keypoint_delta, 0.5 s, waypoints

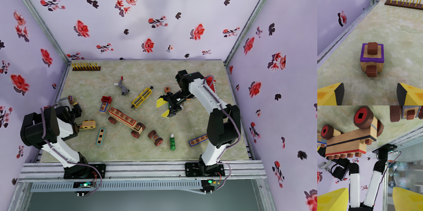R 28 725 373, -76 57 -31, 43 7 -90, 48. L -505 881 472, -35 41 84, 92 0 38, 58. Camera 912, 2 88 48, 100 -2 0

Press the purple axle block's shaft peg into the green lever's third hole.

R500499500501500497496500505 L488509525501495501508495509
